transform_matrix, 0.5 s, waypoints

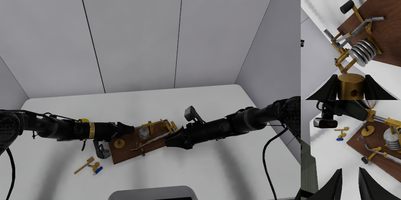R 295 -93 126, 8 90 -42, 81 -30 -50, 19. L 372 49 95, 26 -87 -43, 53 50 -69, 32. Camera -36 -13 635, 73 -4 -69, -7 -100 -1
right matrix: 0.582 0.810 0.077 0.295 0.304 -0.305 0.903 -0.093 0.755 -0.502 -0.423 0.126; gripper: 0.019
left matrix: -0.811 0.525 0.258 0.372 0.046 0.497 -0.867 0.049 -0.583 -0.691 -0.427 0.095; gripper: 0.032

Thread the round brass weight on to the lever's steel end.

right matrix: 0.583 0.809 0.077 0.294 0.304 -0.305 0.903 -0.093 0.753 -0.503 -0.423 0.126; gripper: 0.018
left matrix: -0.812 0.524 0.258 0.374 0.046 0.496 -0.867 0.046 -0.583 -0.692 -0.427 0.095; gripper: 0.030
